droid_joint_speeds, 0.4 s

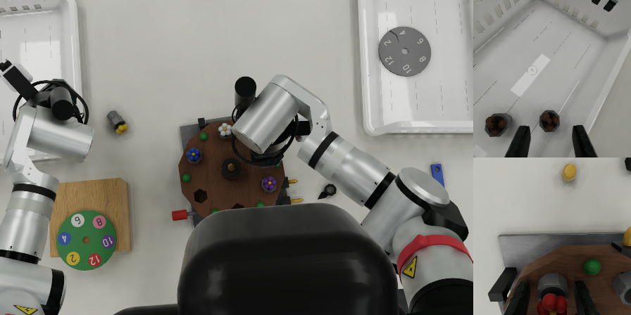R joints -58 -18 43 -65 -36 82 43, 365 -58 80, 0 0 -100, -100 -8 0, 45. L joints -38 32 -14 -67 5 53 28, 485 372 95, 52 29 -80, 60 -79 10, 41. Camera 134 10 1181, 18 -1 -98, -7 -100 0

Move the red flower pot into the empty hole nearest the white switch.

[-0.01, 0.01, 0.00, 0.03, 0.00, -0.01, -0.01, 0.99, 0.00, 0.00, 0.00, 0.01, 0.00, -0.01, 0.00, 0.52]
